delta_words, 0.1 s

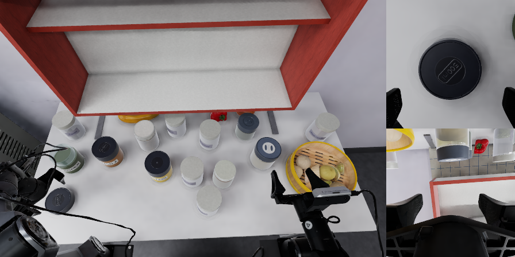R 280 616 208, -10 18 98, -99 -6 -9, 100. L -474 709 170, -9 99 5, 45 0 89, 98. Camera 803, -1 86 51, 100 1 0

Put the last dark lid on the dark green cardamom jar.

R right 0 L left 4 down 33 away 1 open 1
